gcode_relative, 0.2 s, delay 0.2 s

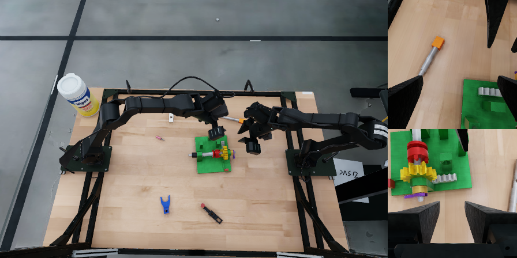R 84 -177 101, 1 53 -85, 100 -2 0, 35. L 139 -96 135, 11 -63 -77, -98 -18 0, 78. Camera -290 17 1021, 41 1 -91, 1 -100 0

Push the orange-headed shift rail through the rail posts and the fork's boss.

T1 G91 G1 X39.6 Y-15.7 Z-15.3 A-3.2 B0.8 C-4.3 S47.6
T2 G91 G1 X4.6 Y1.5 Z0.8 A0.0 B0.0 C0.7 S79.0
